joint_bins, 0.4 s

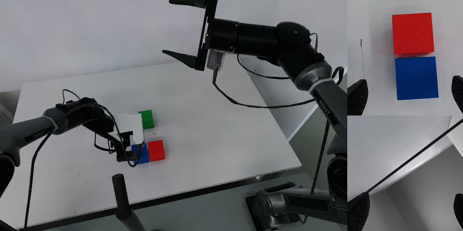R joints 2 74 -68 90 65 36, 288 -88 447, 41 91 3, -54 27 -80, 93. L joints -31 98 -58 -36 46 86, 254 46 74, 0 -42 -91, -100 3 -1, 93. Camera -107 -14 700, 58 -11 -81, -19 -98 -1

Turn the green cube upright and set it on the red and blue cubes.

128 128 128 128 128 128 253 142 148 64 143 166 113 254
